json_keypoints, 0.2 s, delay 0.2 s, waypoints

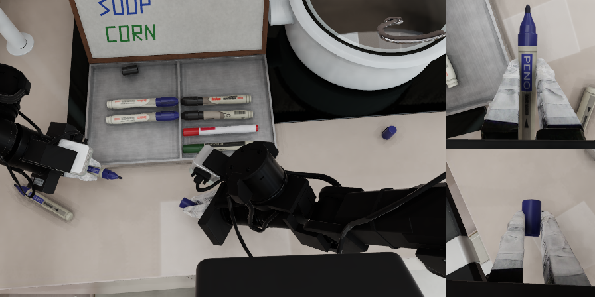R 229 85 80, 17 76 -63, 81 -48 -35, 16. L 294 251 75, -3 -54 -84, -95 29 -15, 15. Camera 99 39 684, 35 -1 -94, -3 -100 0
{"right": {"points": [208.2, -5.5, 155.4, 214.5, 93.8, 85.9, 243.7, 76.6, 73.4]}, "left": {"points": [298.2, 315.6, 176.3, 277.4, 255.9, 72.8, 310.8, 245.7, 78.0]}}

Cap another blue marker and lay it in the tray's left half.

{"right": {"points": [218.7, 4.3, 154.2, 226.7, 104.1, 87.3, 241.6, 94.7, 77.9]}, "left": {"points": [266.0, 263.2, 185.7, 260.2, 199.4, 83.8, 278.9, 193.8, 88.1]}}
